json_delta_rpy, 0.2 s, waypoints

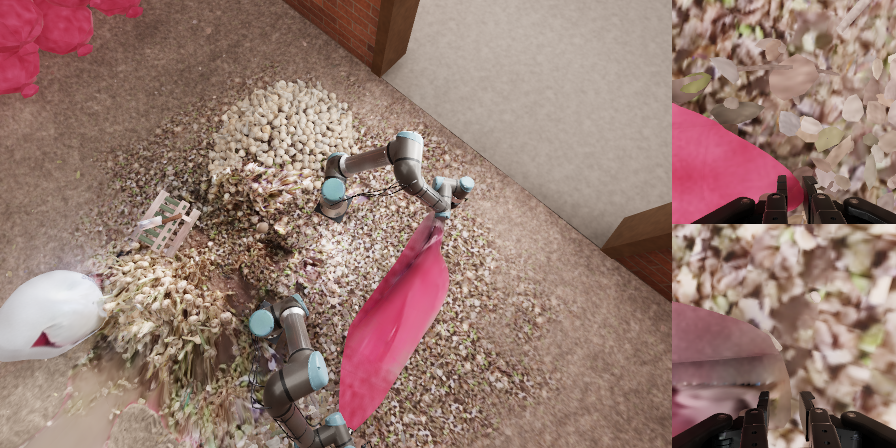R -572 -622 25, 0 25 -97, 0 -97 -25, 28. L -570 657 109, 0 13 -99, 1 99 13, 16. Camera -276 161 1927, 12 -23 -97, -89 -46 0

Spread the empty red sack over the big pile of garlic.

{"right": {"position": {"x": -0.8, "y": 0.1, "z": -3.2}, "rotation": {"roll": 0.0, "pitch": 0.1, "yaw": 0.0}}, "left": {"grip": 0.00}}
